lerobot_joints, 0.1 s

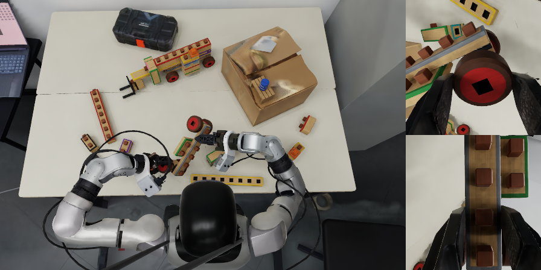R joints -51 -40 19 -7 -28 -46 54, 287 12 181, 23 84 -50, -12 53 84, 31. L joints -79 105 -70 -21 -7 -45 -46, 211 130 162, 13 -54 -83, -32 77 -55, 51. Camera 14 3 1034, 32 0 -95, -2 -100 -1
{"right_j1.pos": -51.0, "right_j2.pos": -40.3, "right_j3.pos": 19.3, "right_j4.pos": -6.9, "right_j5.pos": -27.8, "right_j6.pos": -46.2, "right_j7.pos": 54.0, "right_grip.pos": 38, "left_j1.pos": -79.2, "left_j2.pos": 104.8, "left_j3.pos": -70.3, "left_j4.pos": -21.1, "left_j5.pos": -7.4, "left_j6.pos": -45.0, "left_j7.pos": -46.2, "left_grip.pos": 63}

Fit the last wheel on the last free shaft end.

{"right_j1.pos": -51.0, "right_j2.pos": -40.3, "right_j3.pos": 19.3, "right_j4.pos": -6.9, "right_j5.pos": -27.7, "right_j6.pos": -46.2, "right_j7.pos": 54.0, "right_grip.pos": 0, "left_j1.pos": -78.4, "left_j2.pos": 104.0, "left_j3.pos": -70.8, "left_j4.pos": -22.1, "left_j5.pos": -5.5, "left_j6.pos": -43.2, "left_j7.pos": -45.0, "left_grip.pos": 13}
